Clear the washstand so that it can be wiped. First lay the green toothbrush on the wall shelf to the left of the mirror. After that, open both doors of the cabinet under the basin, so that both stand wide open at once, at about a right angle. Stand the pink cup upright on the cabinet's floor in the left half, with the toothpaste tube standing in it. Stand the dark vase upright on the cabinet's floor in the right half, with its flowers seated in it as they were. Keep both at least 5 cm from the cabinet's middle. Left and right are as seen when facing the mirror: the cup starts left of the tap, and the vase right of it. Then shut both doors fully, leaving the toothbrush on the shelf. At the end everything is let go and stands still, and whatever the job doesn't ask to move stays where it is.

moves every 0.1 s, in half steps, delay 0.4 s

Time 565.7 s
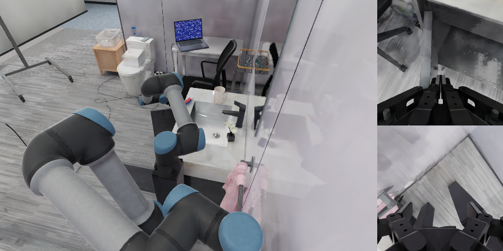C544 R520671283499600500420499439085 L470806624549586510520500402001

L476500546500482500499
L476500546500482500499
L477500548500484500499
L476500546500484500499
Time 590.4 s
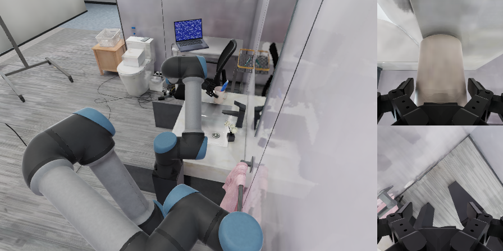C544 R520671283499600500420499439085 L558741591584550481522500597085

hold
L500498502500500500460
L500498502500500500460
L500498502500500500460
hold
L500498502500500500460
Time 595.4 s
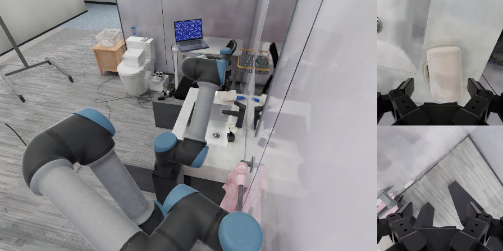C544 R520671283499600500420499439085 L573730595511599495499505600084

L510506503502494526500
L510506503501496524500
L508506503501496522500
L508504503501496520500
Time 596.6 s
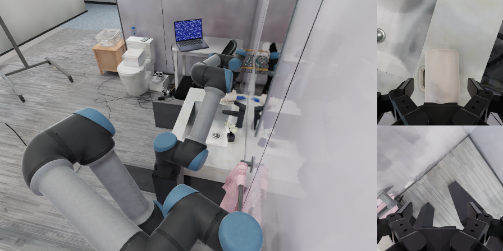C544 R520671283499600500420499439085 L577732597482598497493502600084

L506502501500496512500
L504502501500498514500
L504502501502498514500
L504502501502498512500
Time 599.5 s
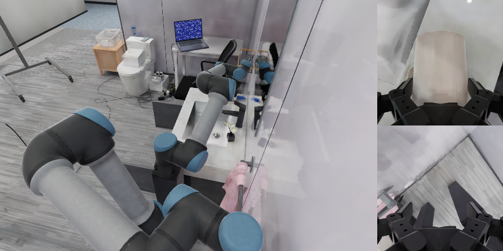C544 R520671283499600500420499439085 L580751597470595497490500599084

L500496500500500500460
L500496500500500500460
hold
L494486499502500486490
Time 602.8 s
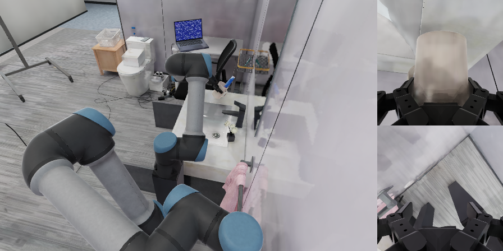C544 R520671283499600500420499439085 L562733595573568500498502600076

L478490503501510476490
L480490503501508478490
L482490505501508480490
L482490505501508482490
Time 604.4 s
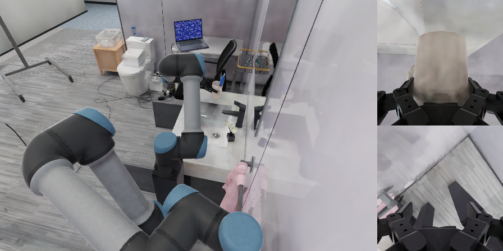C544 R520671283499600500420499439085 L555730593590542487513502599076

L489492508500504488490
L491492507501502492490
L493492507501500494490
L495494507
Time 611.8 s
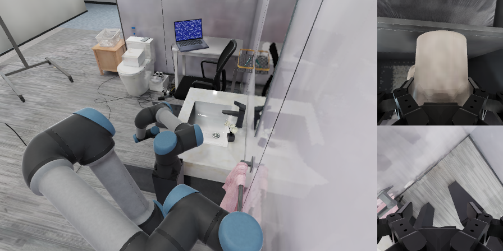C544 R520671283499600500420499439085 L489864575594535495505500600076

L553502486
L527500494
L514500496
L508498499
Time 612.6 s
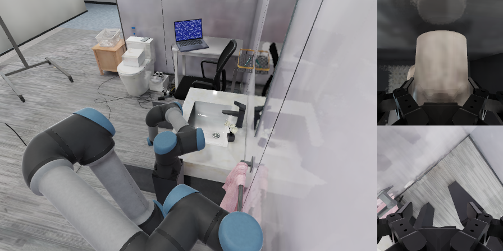C544 R520671283499600500420499439085 L511866570594535495505500600076

L504498499
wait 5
L501510504
L502528502
L504538501
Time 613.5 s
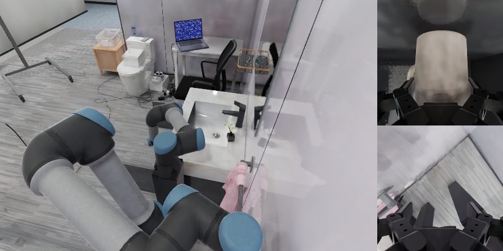C544 R520671283499600500420499439085 L512866570594535495505500600076

L504536499
L502526500
L502518500
L500510500
L500506498
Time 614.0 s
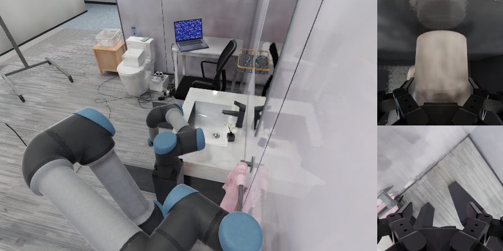C544 R520671283499600500420499439085 L512869570594535495505500600076

L500504498
hold
hold
hold
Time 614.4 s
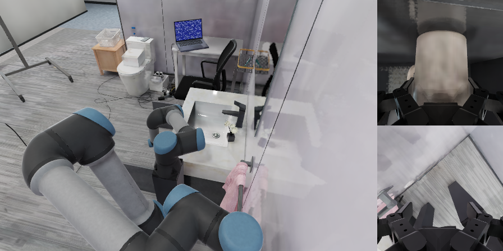C544 R520671283499600500420499439085 L513871570594535495505500600076

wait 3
L498502500500500498514
L500502500500500498509
L500502500500500500509
L500502500500500500509
L500500498500500500506
L498500500
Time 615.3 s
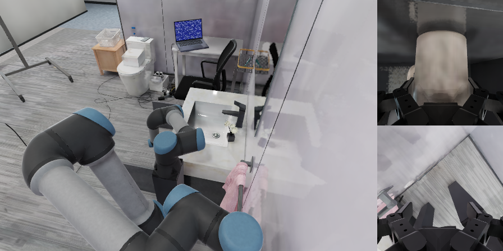C544 R520671283499600500420499439085 L513871570594534495505500600076

hold
L464492505
L389474512
L316452513
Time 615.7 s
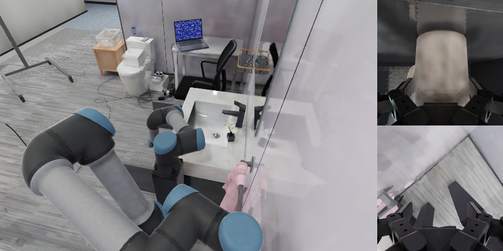C544 R520671283499600500420499439085 L513871570594534495505500600085

L296442512
L333448508
L385462505
L434476504
L464486505
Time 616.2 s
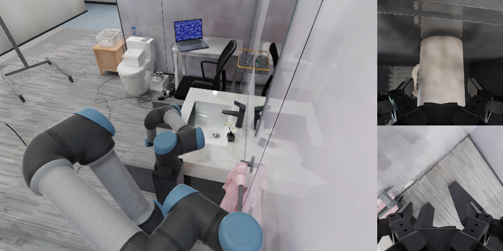C544 R520671283499600500420499439085 L497867571594534495505501600085

L480490505
L489492506
L493494505
L493494505
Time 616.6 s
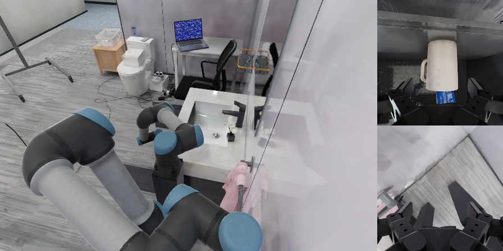C544 R520671283499600500420499439085 L487864571594534495505501600085

L495494505
L495494505
L495494505
L495494505
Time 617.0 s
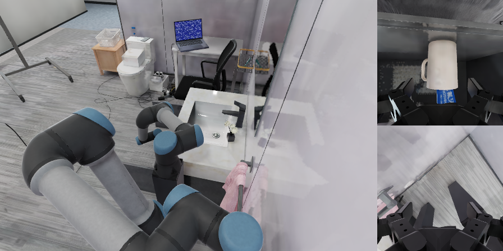C544 R520671283499600500420499439085 L486864571594534495505500600085

L495494505
L495494505
L496496503
hold
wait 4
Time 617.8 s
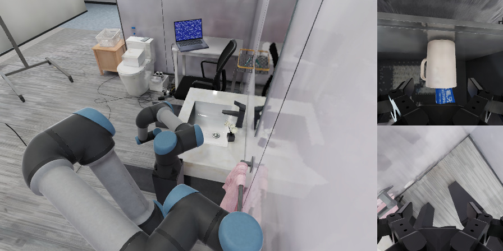C544 R520671283499600500420499439085 L485863572594534495505500600085

L498494500
L491476505500502502500
L479444511
L466404517501506506500
L455360521501508506500
L444320518503510508500
L437280509503512510500
L437248495504514512500
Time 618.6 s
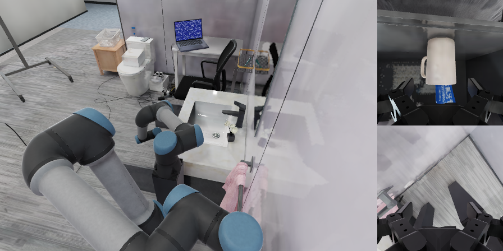C544 R520671283499600500420499439085 L483858573593535494506500600085

L452298489503510510500
L456280472501512510500
L463264453502512512500
L467236426502514514500
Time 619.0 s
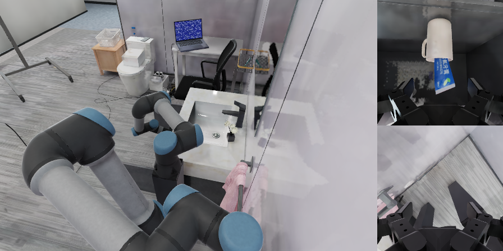C544 R520671283499600500420499439085 L477837574592538491510499599085

L476286435501512510500
L485276413502514512500
L496274391502514512500
L501322409501512510500
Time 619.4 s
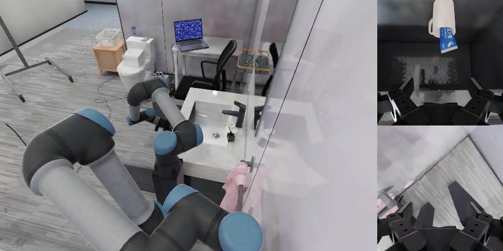C544 R520671283499600500420499439085 L471810571590542486515499599085

L510312385501512510500
L521312366501512510500
L530308344501514510500
L540314329502514512500
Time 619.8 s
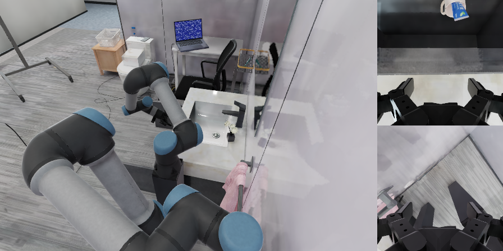C544 R520671283499600500420499439085 L470780559586547481522499598085

L547332323502514512500
L550358331501514510500
L549386349501512508500
L542416375501510506500
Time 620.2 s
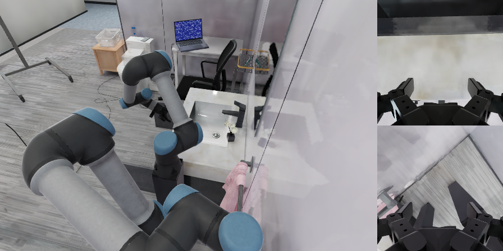C544 R520671283499600500420499439085 L472760544583550478526500596085

L531442409501506504500
L522464440
L511480466
L506490483
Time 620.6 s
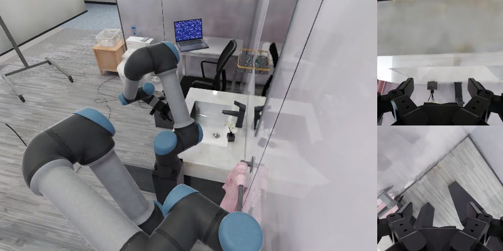C544 R520671283499600500420499439085 L478743525580554473532500595085

L503496492
L501498496
hold
L516504502500502500500
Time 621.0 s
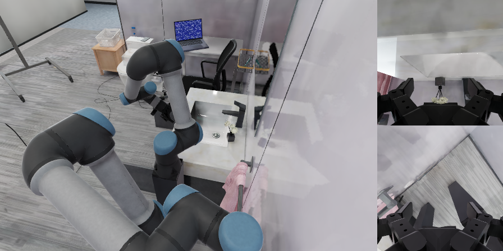C544 R520671283499600500420499439085 L480739518579555472533500594085

L562514507500506500500
L630526507500514500500
L708538500500520500500
L776548478500528498500
L733540476500522498500
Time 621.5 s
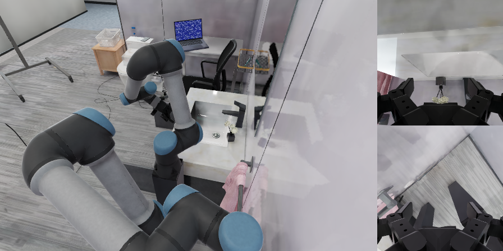C544 R520671283499600500420499439085 L481739517579555472533500594085

L761540446497526494500
L693528452497520496500
L717530424497524494500
L726528398495526493500
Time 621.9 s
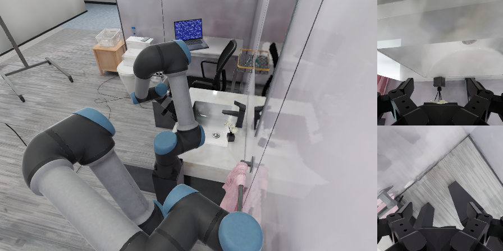C544 R520671283499600500420499439085 L509744517576555465542500591085

L679522413495520495500
L670520403495520493500
L631514416495516495500
L592510438497510496500
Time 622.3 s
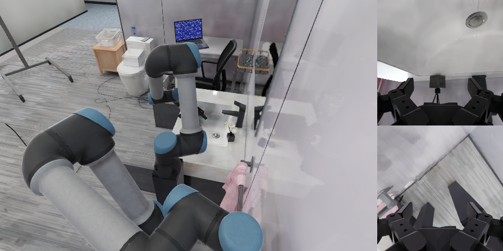C544 R520671283499600500420499439085 L531747511573553458550500587085

L559506459498506498500
L531504477
L517504489
L509504495
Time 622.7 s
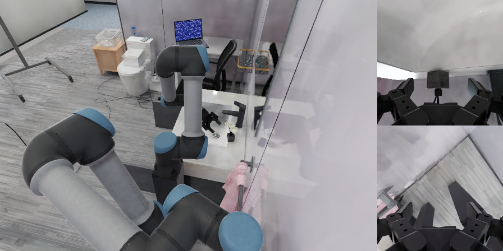C544 R520671283499600500420499439085 L551748500571551451557500582085

L506504497
L504502497
L502502498
hold
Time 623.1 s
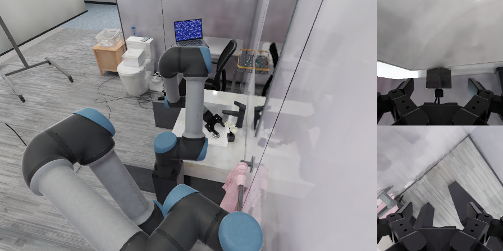C544 R520671283499600500420499439085 L554749498571551450558500582085

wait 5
L504504489500484498500
L507506481500468498500
L510506472500452500500
L509506466500440500500
L511506464500434500500
L513504464500432500500
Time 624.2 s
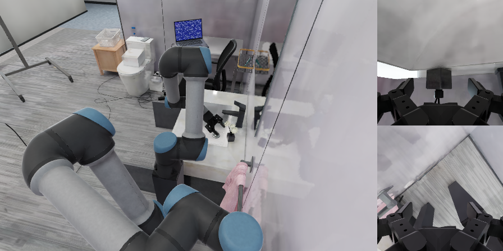C544 R520671283499600500420499439085 L555749497572550452555500583085

L510500472500448500500
L517498475500456498500
L521498479500464498500
L526502482502468498500
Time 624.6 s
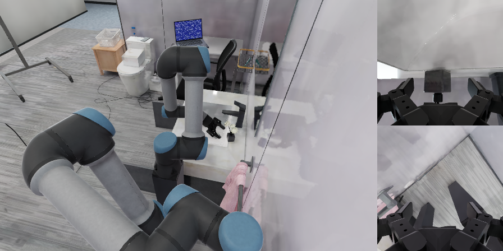C544 R520671283499600500420499439085 L556751493582550472533500594085

L524502484502472500500
L527502488502478500500
L525502492500484500500
L525502494500488500500
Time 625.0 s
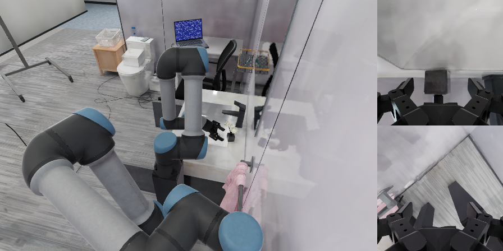C544 R520671283499600500420499439085 L558752490586550487515500599085

L524502497500492500500
L522502497500494500500
L520502497500494500500
L518502499
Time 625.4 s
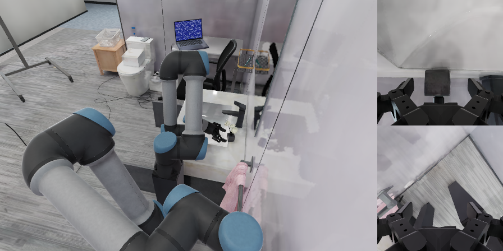C544 R520671283499600500420499439085 L561752488586550495506500600085

L516502500
L514502502502496500500
L512502502
L512502502
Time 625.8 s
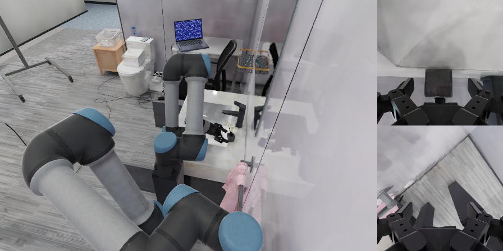C544 R520671283499600500420499439085 L564752487587550497503500600085

L510502503502496500500
L510502503
L510502503
L508502503
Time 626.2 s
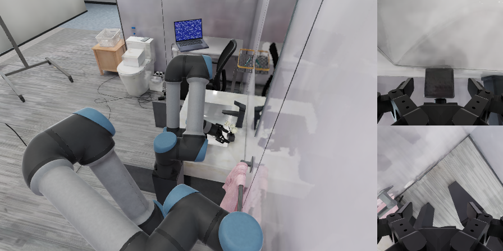C544 R520671283499600500420499439085 L566752487587550498502500600085

L508502503
L508502503500498502500
L508502503
L508502503
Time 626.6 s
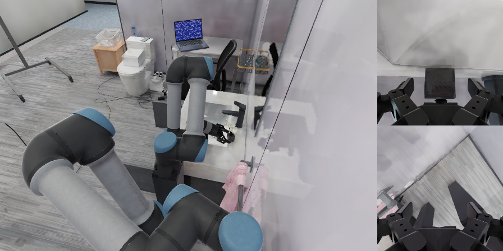C544 R520671283499600500420499439085 L567753487587549499501500600085

L508502503
L508502503502496500500
L507502503
L507502503
